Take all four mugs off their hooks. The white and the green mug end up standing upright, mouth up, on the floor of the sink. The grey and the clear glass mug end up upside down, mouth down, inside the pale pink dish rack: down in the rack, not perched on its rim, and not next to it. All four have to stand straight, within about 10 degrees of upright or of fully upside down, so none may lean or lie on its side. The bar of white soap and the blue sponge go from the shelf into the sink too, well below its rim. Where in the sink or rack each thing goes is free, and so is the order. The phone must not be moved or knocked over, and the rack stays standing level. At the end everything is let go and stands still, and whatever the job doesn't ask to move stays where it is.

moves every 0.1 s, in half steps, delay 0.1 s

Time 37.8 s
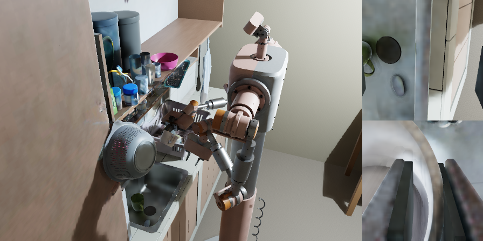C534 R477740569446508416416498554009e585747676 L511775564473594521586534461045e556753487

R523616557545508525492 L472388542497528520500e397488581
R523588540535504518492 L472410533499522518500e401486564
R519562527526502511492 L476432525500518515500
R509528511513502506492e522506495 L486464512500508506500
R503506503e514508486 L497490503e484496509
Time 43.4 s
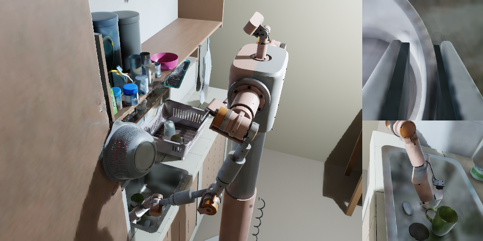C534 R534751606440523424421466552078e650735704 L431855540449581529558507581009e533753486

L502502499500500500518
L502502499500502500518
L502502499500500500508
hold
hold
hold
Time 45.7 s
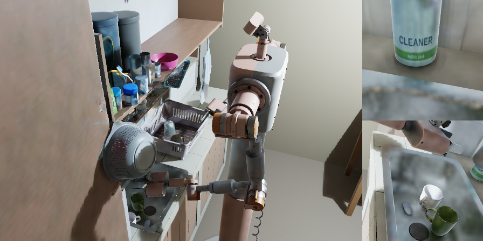C534 R534751606440523424421466552078e651735704 L440790535402519510511501599063e580746490

L541380468504450520507
L524372473503456512508
L508372477504462505506
L481368484506470500500e450522509
L463372489508478493500e429526516
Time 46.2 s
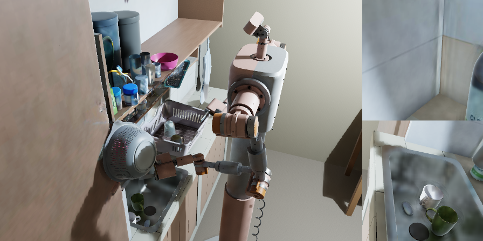C534 R534751606440523424421466552078e651735704 L447759527405508471471503596077e583743502

L440378496510488487500
L425384502513496484500
L413392505514504481500e368516542
L407398510515508479500e349506548
L425422511514506486500
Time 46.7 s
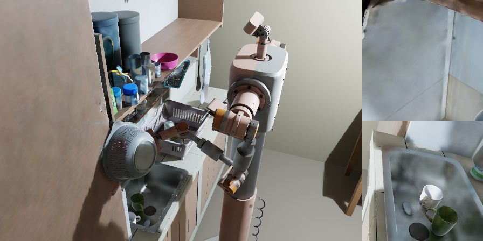C534 R534751606440523424421466552078e651735704 L430731526410526466466504594077e560747510

L445444507511504491500
L472474500506502493500e448496510
L491490499e474502493
L498496501
hold
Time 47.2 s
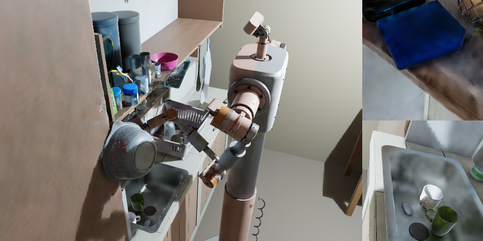C534 R534751606440523424421466552078e651735704 L420721527411534470469501595077e541746515

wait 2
L460504486497508510500
L418506473496516517500
L420526468496510510500e438524411
L438540475e440514425
L456536488
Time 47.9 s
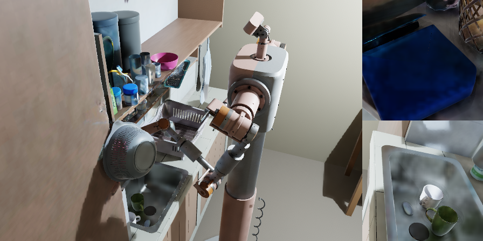C534 R534751606440523424421466552078e651735704 L407725522407527476475499597077e534750504

L468528491
L478516494e473502470
L480510493e468500468
L487504494498500501460
L496500500500500500460
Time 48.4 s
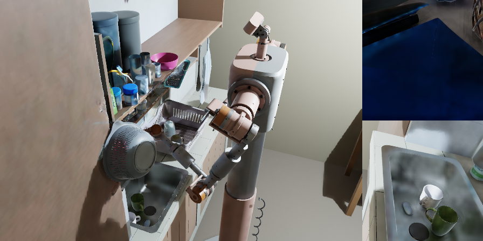C534 R534751606440523424421466552078e651735704 L400730521407527476475500597070e527750496

L500500500500500500472
L500500500500500500472
L500500500500500500472
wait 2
L505490502
L510480504
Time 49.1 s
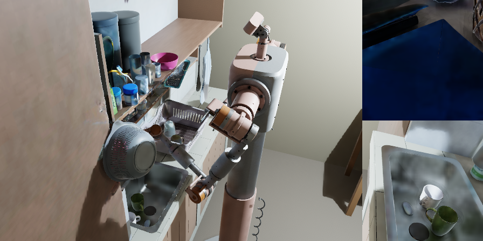C534 R534751606440523424421466552078e651735704 L400730521407527476475500597064e526750495

L532476511
L552476518e512504497
L536486514e505504491
L511496506
hold
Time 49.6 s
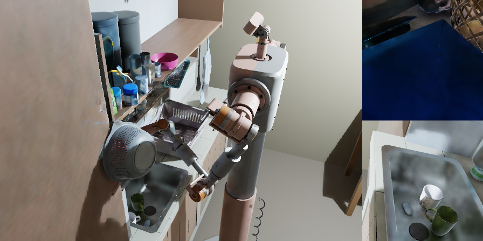C534 R534751606440523424421466552078e651735704 L407724524406526477476500597064e528751496

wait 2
L542500513
L584500526
L606520537
L610542538e569512474
L590584535500508494490e561512449
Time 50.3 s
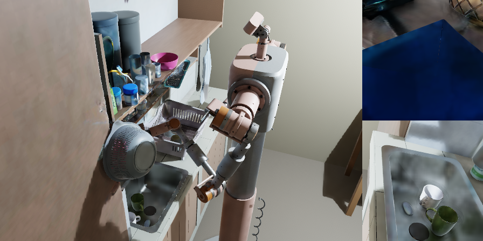C534 R534751606440523424421466552078e651735704 L423727528407526476475499597063e538752495

L563610533499514492490
L555624530497514488490
L556624531495516487490
L555622534493516488490
L555622534492516486490
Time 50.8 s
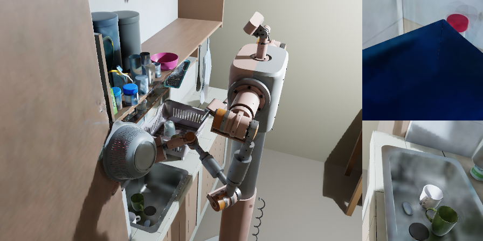C534 R534751606440523424421466552078e651735704 L440755537407534486485501599063e552754484

L552624537489518483490
L551624540488518481490
L546624544487520479490
L543622547487522477490
L538622552488524475490
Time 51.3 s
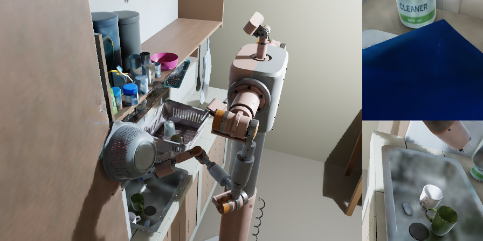C534 R534751606440523424421466552078e651735704 L452787548412548497503512599063e557754479

L532622554489524472490
L528620558493526466490
L522620560494526464490e476500536
L517618562500524461490e466500544
L513618564501526459490
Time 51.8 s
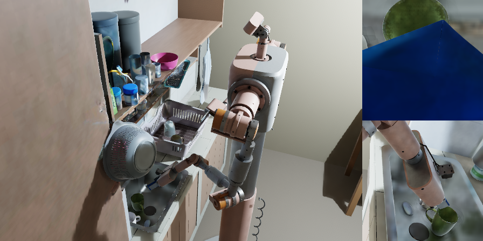C534 R534751606440523424421466552078e651735704 L461820562432572511532516594063e554754485

L507610560504524457490
L502602558507522458490
L496588534504510477490e506478601
L502580516506494489490
L501558502
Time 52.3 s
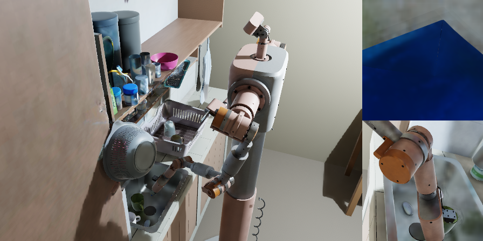C534 R534751606440523424421466552078e651735704 L461845576458588524551500586063e546751503

L499540498
L498524501e500492528
L498516501e507490527
L503510501
L502504499
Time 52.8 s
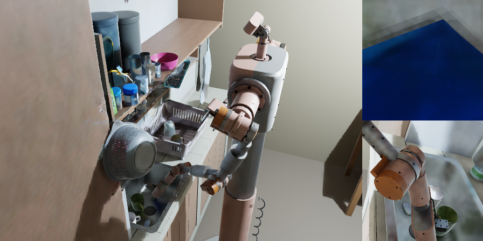C534 R534751606440523424421466552078e651735704 L461854575459588523550500586063e544750507

hold
hold
L498500501500500500516
L498500501500500500516
L501500502500500500509
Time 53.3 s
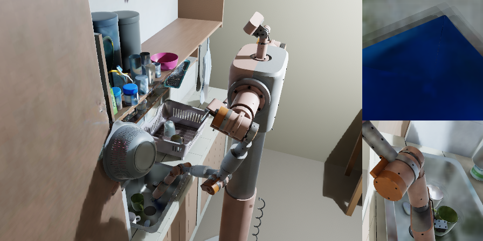C534 R534751606440523424421466552078e651735704 L462855574459588523550500587074e544749508

hold
hold
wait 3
L502496499
L504490499
L507462495
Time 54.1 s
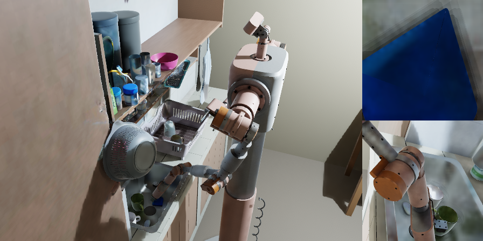C534 R534751606440523424421466552078e651735704 L461854575459588524550500586079e545749508

L510438494
L513420495e554498495
L515410494e556496499
L523402493
L530396490
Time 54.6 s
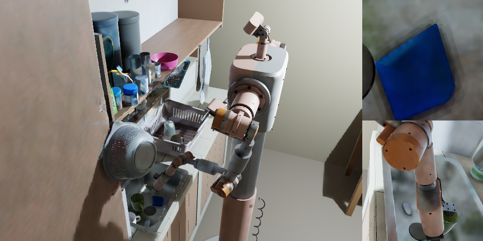C534 R534751606440523424421466552078e651735704 L464835574459588523551501586079e556749506

L536400488
L538406487
L529432491e523502478
L519454494e505506474
L509478496
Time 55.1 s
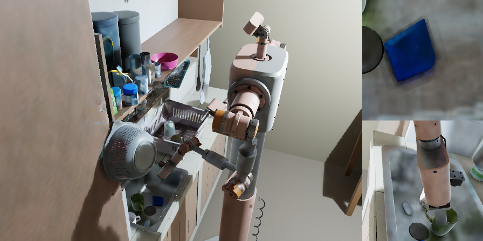C534 R534751606440523424421466552078e651735704 L472813572459588524550500586079e567748503

L504494499
hold
hold
hold
hold
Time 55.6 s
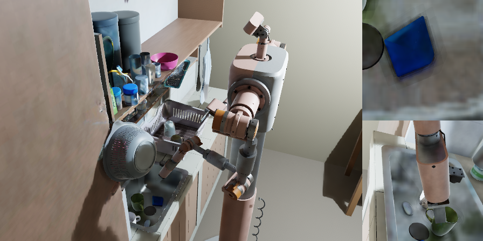C534 R534751606440523424421466552078e651735704 L473812571459588524550500586079e567749502

hold
hold
hold
hold
hold
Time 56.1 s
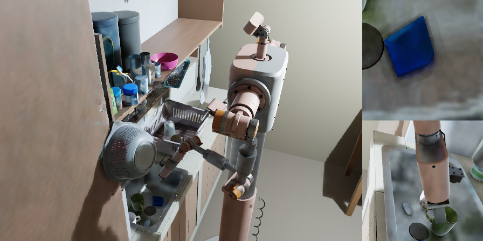C534 R534751606440523424421466552078e651735704 L473812571459588524550500586079e567749502

hold
hold
hold
hold
hold
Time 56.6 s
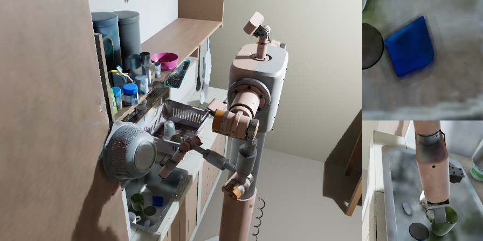C534 R534751606440523424421466552078e651735704 L473812571459588524550500586079e567749502

done
